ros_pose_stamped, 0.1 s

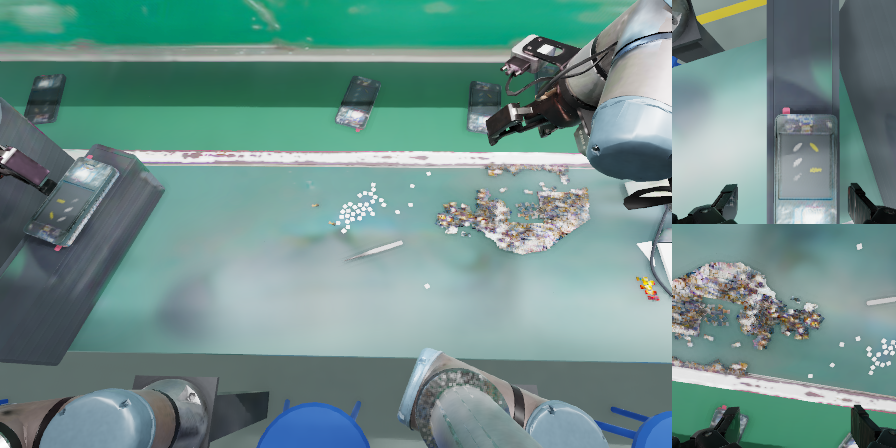R 465 -304 259, 26 9 -96, -20 98 4, 87. L 359 495 263, 0 0 -100, 31 95 0, 88. Camera 71 -16 754, 41 2 -91, 2 -100 -1
right_pose: {position: {x: 0.4648, y: -0.3038, z: 0.2594}, orientation: {x: -0.097, y: 0.985, z: 0.033, w: 0.138}}
right_gripper: {position: 0.0874}
left_pose: {position: {x: 0.3589, y: 0.4945, z: 0.2631}, orientation: {x: 0.156, y: 0.988, z: 0.002, w: 0.001}}
left_gripper: {position: 0.0876}

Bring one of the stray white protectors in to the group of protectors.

right_pose: {position: {x: 0.4770, y: -0.2370, z: 0.1620}, orientation: {x: -0.155, y: 0.985, z: 0.029, w: 0.076}}
left_pose: {position: {x: 0.3587, y: 0.4946, z: 0.2632}, orientation: {x: 0.156, y: 0.988, z: 0.002, w: 0.001}}
